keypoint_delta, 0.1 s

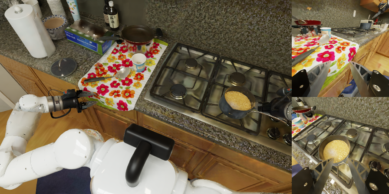R 500 700 440, -15 74 65, 99 8 13, 35. L -276 856 574, 85 33 41, 43 1 -90, 51. Camera 886, 0 83 56, 100 0 0

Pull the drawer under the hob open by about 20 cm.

R494510468492493505500491511 L519523477506492494499493507
